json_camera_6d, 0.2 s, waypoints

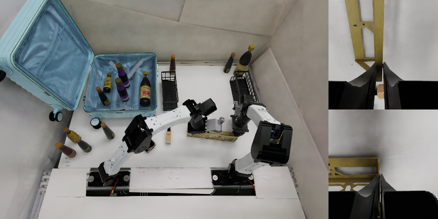R 386 141 981, 2 47 88, 99 10 -8, 2. L 157 119 946, 32 51 80, -13 86 -50, 10. Camera 953, -1 -50 -87
{"right": {"position": [0.386, 0.141, 0.981], "rotation": [0.127, -0.876, 0.466, 0.992, 0.103, -0.078], "gripper": 0.002}, "left": {"position": [0.157, 0.119, 0.946], "rotation": [0.937, -0.052, -0.345, -0.135, 0.857, -0.497], "gripper": 0.010}}

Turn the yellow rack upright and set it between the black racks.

{"right": {"position": [0.384, 0.118, 0.945], "rotation": [0.133, -0.876, 0.464, 0.991, 0.115, -0.067], "gripper": 0.000}, "left": {"position": [0.154, 0.103, 0.914], "rotation": [0.941, -0.047, -0.336, -0.137, 0.853, -0.503], "gripper": 0.000}}
